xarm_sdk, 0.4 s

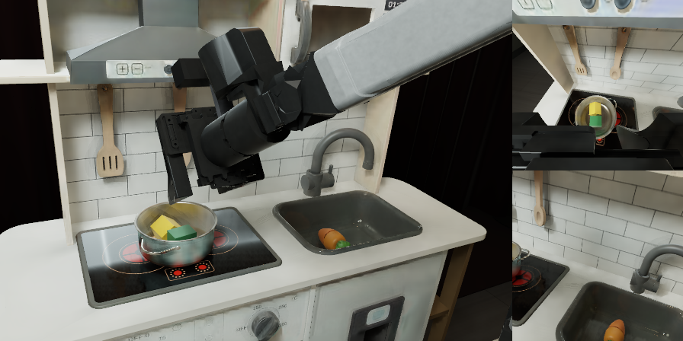R 395 173 119, 80 18 -57, 19 -98 -3, 74. Camera -115 347 387, 82 -42 -39, -43 -90 6
arm.set_servo_cartesian([395.0, 173.0, 118.9, -176.5, -55.5, 8.3])
arm.set_gripper_position(850)

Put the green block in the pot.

arm.set_servo_cartesian([387.3, 167.5, 121.9, -177.3, -54.1, 8.9])
arm.set_gripper_position(847)
